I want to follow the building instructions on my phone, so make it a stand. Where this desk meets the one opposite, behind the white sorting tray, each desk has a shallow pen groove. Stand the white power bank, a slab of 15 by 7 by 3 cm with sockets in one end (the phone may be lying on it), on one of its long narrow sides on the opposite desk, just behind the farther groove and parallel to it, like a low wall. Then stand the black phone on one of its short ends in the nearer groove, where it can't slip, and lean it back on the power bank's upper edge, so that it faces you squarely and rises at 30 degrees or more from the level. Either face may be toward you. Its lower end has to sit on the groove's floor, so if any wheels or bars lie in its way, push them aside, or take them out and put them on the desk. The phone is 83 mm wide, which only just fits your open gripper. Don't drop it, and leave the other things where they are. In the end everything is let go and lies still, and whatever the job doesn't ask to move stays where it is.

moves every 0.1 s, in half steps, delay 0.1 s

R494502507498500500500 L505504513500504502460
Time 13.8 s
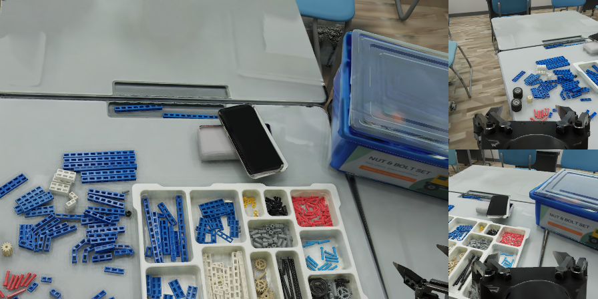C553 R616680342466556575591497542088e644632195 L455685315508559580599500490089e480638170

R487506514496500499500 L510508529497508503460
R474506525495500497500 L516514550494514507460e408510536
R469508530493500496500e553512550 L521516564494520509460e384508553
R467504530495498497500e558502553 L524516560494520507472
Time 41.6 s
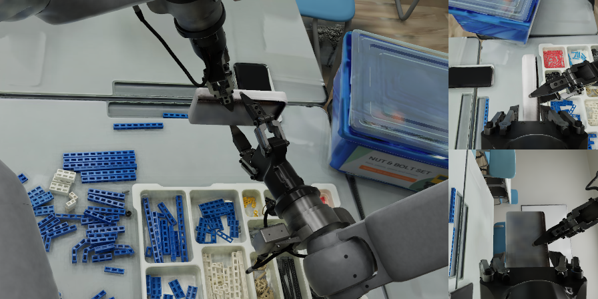C553 R542671394453500588500400500072e636602338 L539669394543590506513500401033e460568319

L501502496
L501502496
L501502496
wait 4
R500498500500500500517
R500498500500500500517
R500500500500500500514
L500494510
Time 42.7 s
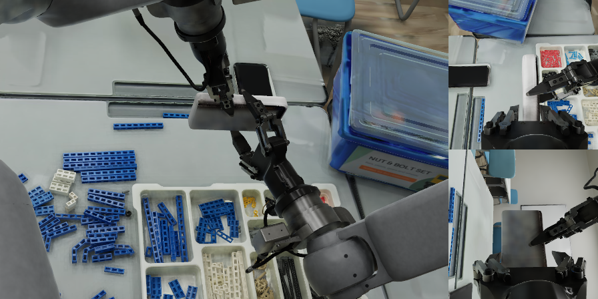C553 R542671395453500588500400500086e636602338 L539670393543590504513498401033e461569319

R500504498 L500492510
R500504498 L498494510
R500504498 L498494508
R500504498 L498494508
R500504498 L499494506
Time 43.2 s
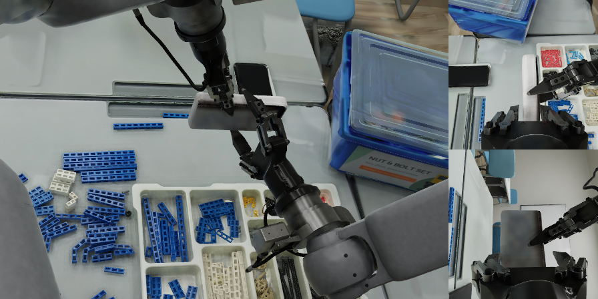C553 R542671395453500588500400500088e636602338 L539670393543590505513499401033e461569319

R501504496 L499496504
R504504493
R513504476
R523504460
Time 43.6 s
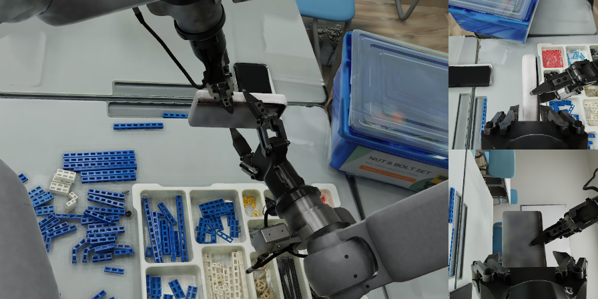C553 R543670394453500588500400500088e637602338 L539669394543590505513499401033e461569319

R527510459495502503500 L497502503502500500490
R528512467490506506500 L494506509
R522520492483514513500e529530480 L486512517504500501490
R515522516478518518500e522534482 L478522524506500501490
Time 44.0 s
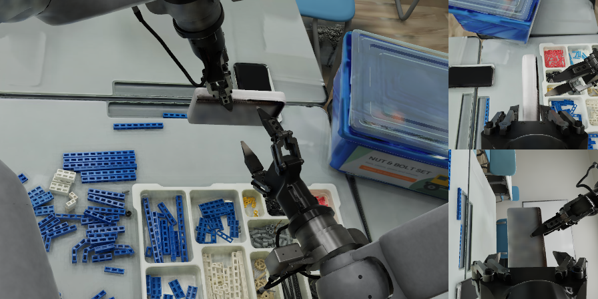C553 R548672387456503590503400504088e641605335 L538669395543590507513501401033e460569319

R513524525475520519500 L474526527508498502490
R513522527475520519500 L471526529508498502490
R512524529477520520500 L471526529506498501490
R512524531477520520500 L471528531506498501490
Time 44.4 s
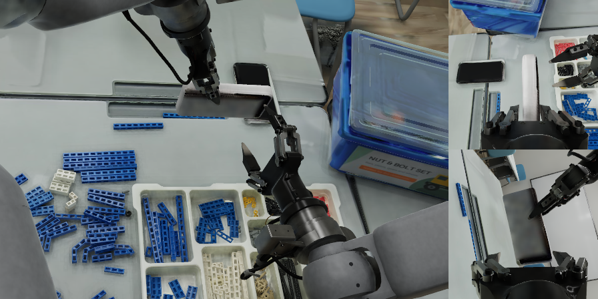C553 R551677393469514594519404520088e644610333 L534673401542590512513507401033e459572319

R514526532475522519500 L469528532508498502490
R512522531477522520500 L469526530508498502490
R512522531477520520500 L471526529508498502490
R512524531475520519500e490490508 L473526531508498502490e491532504
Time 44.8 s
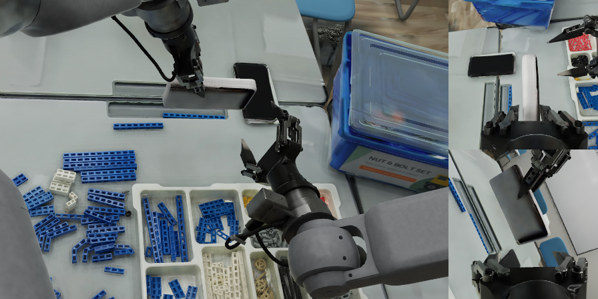C553 R554683399482527594536413532088e644612332 L528677408542589518514513402033e459575320

R514522532477520520500e487484512 L471526529505498503490e491534504
R507516534479520520500 L475524529506498501490
R511520533477520520500 L477524530506498499490
R509520533477520520500 L475526531508498502490
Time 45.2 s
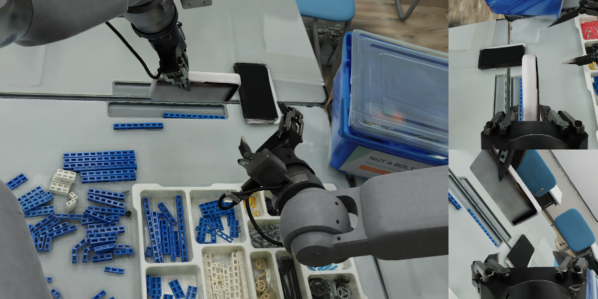C553 R557688405491542590554426540088e643611333 L523682414540589523514519403033e458580321

R515522534477522520500 L473526531508498502490
R515522536477522520500e490484508 L475526529508498502490
R513522534477520520500e490480510 L473526529508498502490
R512516537480520518500 L473526529506500501490
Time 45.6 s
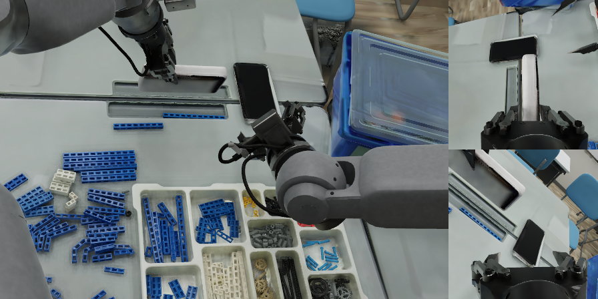C553 R560694411497558582570443543088e642610334 L517686421539587529515525404033e458584321

R515518536477522520500 L473526531505498503490e501534504
R511520535477522520500 L473528531507498504490e499536504
R515520536478520518500 L480524528508498500490
R513524534478520518500e488490510 L475524531508498500490
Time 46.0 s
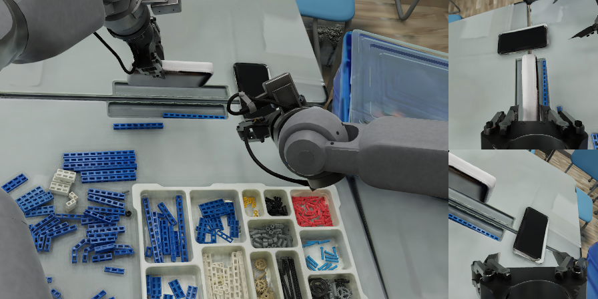C553 R563698418499571571583461539088e641609335 L512690428538586534515531406033e458590322

R517522536477522520500e483488511 L475524531508498502490
R514518538477522520500 L475526531508498502490
R518518539478522518500 L476524528506500501490
R513516534483518515500 L476524526505498503490
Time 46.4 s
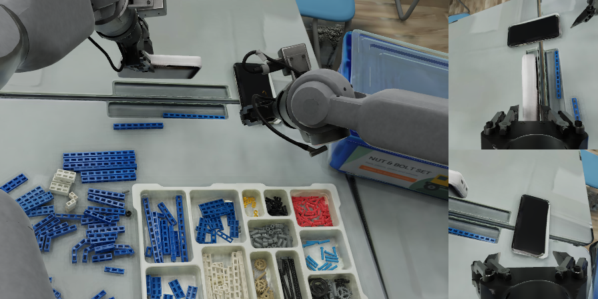C553 R565703424498582557593481531088e639607336 L507694434537584539516536408033e459595323

R511514523488514510500 L482518519
R509514516488510510500e483484511 L489516514504500501490e502526500
R505512515488510510500e481478512 L489514512e500526500
R512504521493510505500 L494512511502498498490
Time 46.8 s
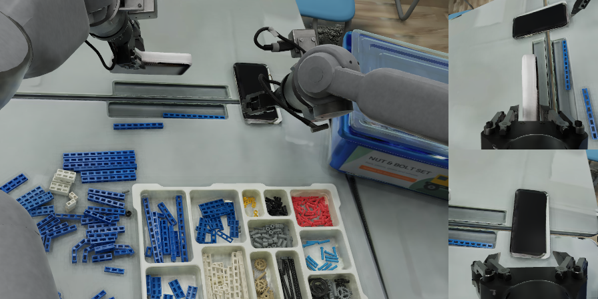C553 R567706427496588547597492523088e636607338 L503697438536583542515539409033e461599324

R505506513495506505500 L494508511
R502508509495504505500 L498508508502500500490
R501506506495504503500e488484508 L499506506
R501506506495504505500e484478509 L499508506
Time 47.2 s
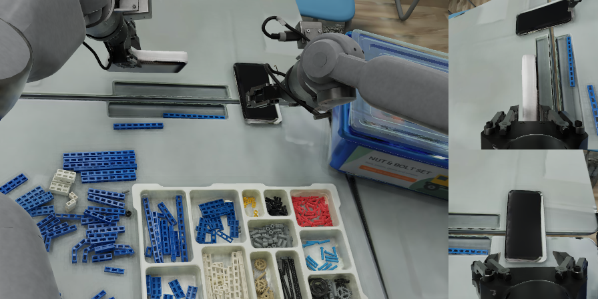C553 R568708430495590544598497519088e634606339 L501698440536583544516541410033e462602324

R504504511495504503500 L497508505502500500490
R508504512495506503500 L497508505
R501502504 L499506504
L500504500
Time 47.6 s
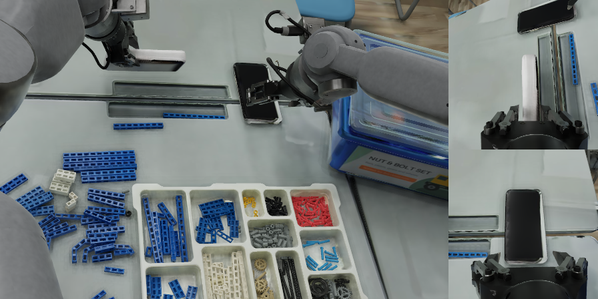C553 R569708431494591541599500516088e632603340 L500699441536582545516542411033e462603324

L504504499
L504504499
L504504499
L504504499
L502502498
hold
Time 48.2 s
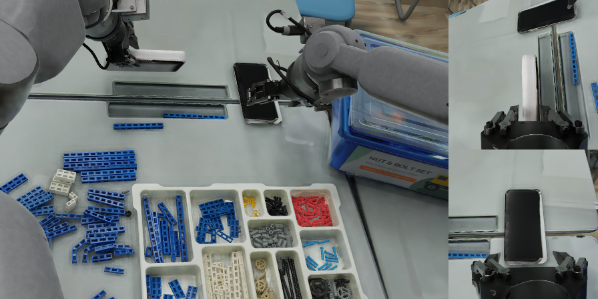C553 R569708431493591541599500516088e631604340 L501699441536582545516541411033e463603324

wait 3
R497504516 L500504502
R493508533 L497508503
R491512553 L499512506
R493514560 L498514508
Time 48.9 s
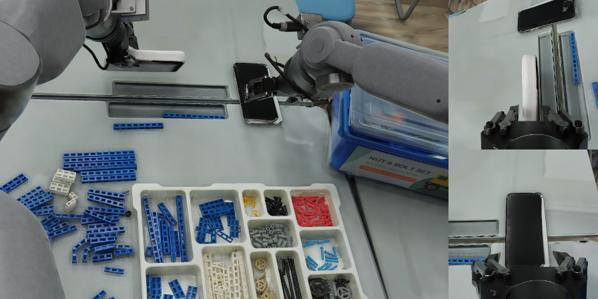C553 R567710436493591540599501517088e627605342 L500700442536582545516542411033e464604325

R501512551 L499512506
R503512542e448498513 L497512505
R503512535e450496512 L497512505
R503506533 L499510506
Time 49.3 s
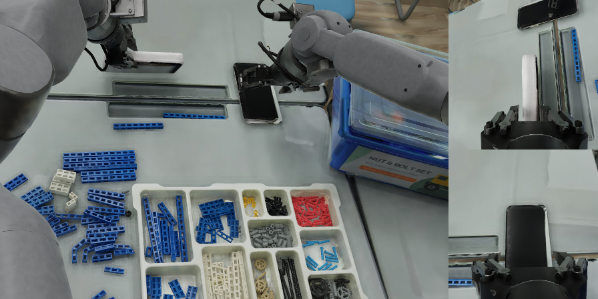C553 R566713444492591540599501516088e617607344 L500703443535582545516542411033e466607325

R506508522 L501508504
R502514511 L501510504
R499516504 L502510502
R500514502 L502506500e497512497
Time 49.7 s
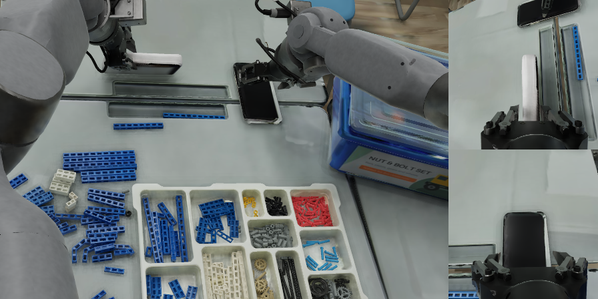C553 R566715448493591540599501516088e612608345 L499705444535582545516542410033e469609326

R502514500e485494503 L502504502e495510497
R500510500e485492503 L503502503
R501504504 L500504500
R499506504 L502504500
